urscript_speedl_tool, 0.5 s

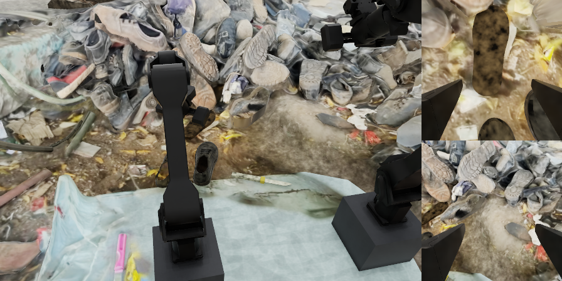R 355 327 787, -13 66 74, 98 -1 18, 86. L -78 637 870, 25 86 44, 89 -3 -46, 86. Camera 721, 0 64 77, 100 0 0

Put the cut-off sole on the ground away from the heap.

speedl(in_tool([0.000, 0.000, 0.000, 0.00, 0.00, 0.00]), a=5) # right
rq_move(0) # right
speedl(in_tool([0.018, -0.011, 0.032, -0.03, 0.04, 0.04]), a=5) # left
rq_move(0) # left
